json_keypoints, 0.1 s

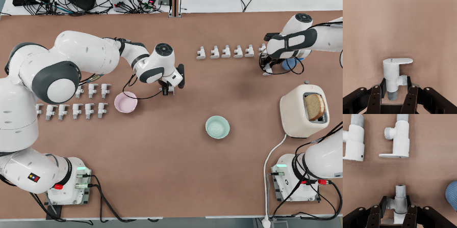R 573 -511 20, -1 0 -100, 3 -100 0, 41. L 430 71 15, 0 0 -100, -100 -1 0, 41. Camera -88 40 1025, 35 0 -94, -1 -100 -1
{"right": {"points": [574.1, -511.0, 139.6, 572.5, -480.5, 19.6, 574.2, -541.3, 19.6]}, "left": {"points": [431.0, 70.1, 134.8, 399.8, 70.2, 14.9, 461.1, 70.9, 14.7]}}

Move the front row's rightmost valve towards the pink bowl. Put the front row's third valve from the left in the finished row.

{"right": {"points": [572.7, -511.0, 141.8, 571.6, -500.6, 21.8, 572.2, -521.4, 21.8]}, "left": {"points": [431.1, 70.1, 137.9, 420.1, 70.3, 17.9, 440.9, 70.4, 17.8]}}
